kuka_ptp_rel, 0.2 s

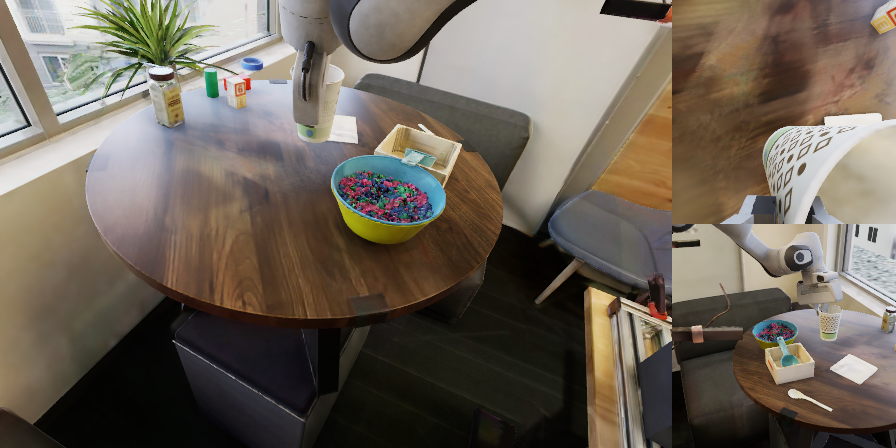R joints 10 43 -6 -85 -23 131 40, 732 20 145, 12 -35 -93, 40 -84 37, 7. Camera 450 505 373, 30 -69 -66, -86 -49 12

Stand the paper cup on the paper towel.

PTP_REL {A1 -2.21, A2 1.44, A3 0.11, A4 2.32, A5 0.86, A6 -0.25, A7 -3.08}
GRIP(8.6)
